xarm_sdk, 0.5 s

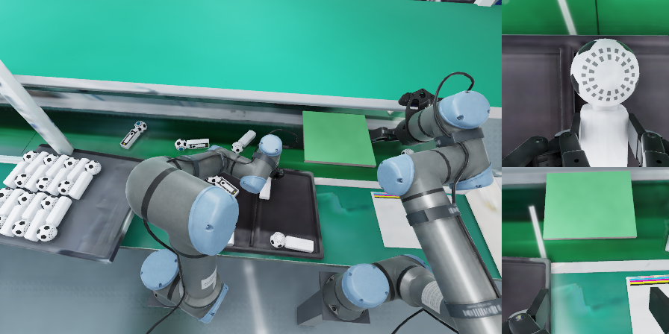R 382 -363 418, 48 1 -88, -1 -100 -1, 87. L 433 -7 71, 20 -1 -98, -6 -100 0, 42. Camera -181 36 1039, 57 2 -82, 7 -100 2
right.set_servo_cartesian([382.3, -363.4, 418.0, -179.2, -28.9, -0.9])
right.set_gripper_position(845)
left.set_servo_cartesian([433.4, -7.2, 71.1, 180.0, -11.5, -3.2])
left.set_gripper_position(411)

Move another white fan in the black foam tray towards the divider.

left.set_servo_cartesian([433.1, -6.8, 61.1, 180.1, -11.5, -3.2])
left.set_gripper_position(20)
